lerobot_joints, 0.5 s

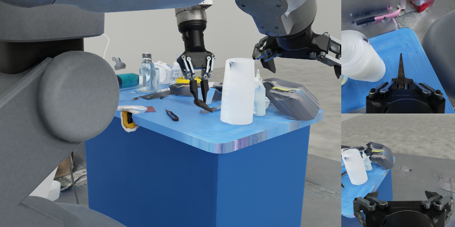R joints -112 77 73 135 20 -32 -37, 299 -345 165, 79 18 -58, 23 -97 0, 103. L joints -4 -63 53 -87 -4 26 70, 396 -42 50, -19 -32 -93, -87 49 1, 17. Camera -372 -649 295, 71 65 -27, 68 -74 0
{"right_j1.pos": -112.5, "right_j2.pos": 77.1, "right_j3.pos": 72.6, "right_j4.pos": 135.0, "right_j5.pos": 19.9, "right_j6.pos": -31.9, "right_j7.pos": -36.8, "right_grip.pos": 100, "left_j1.pos": -3.8, "left_j2.pos": -63.5, "left_j3.pos": 53.3, "left_j4.pos": -87.0, "left_j5.pos": -4.0, "left_j6.pos": 26.4, "left_j7.pos": 69.9, "left_grip.pos": 17}

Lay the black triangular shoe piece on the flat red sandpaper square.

{"right_j1.pos": -112.5, "right_j2.pos": 77.1, "right_j3.pos": 72.6, "right_j4.pos": 135.0, "right_j5.pos": 19.9, "right_j6.pos": -31.9, "right_j7.pos": -36.8, "right_grip.pos": 100, "left_j1.pos": -4.4, "left_j2.pos": -58.4, "left_j3.pos": 52.0, "left_j4.pos": -91.5, "left_j5.pos": -4.9, "left_j6.pos": 27.4, "left_j7.pos": 70.3, "left_grip.pos": 0}
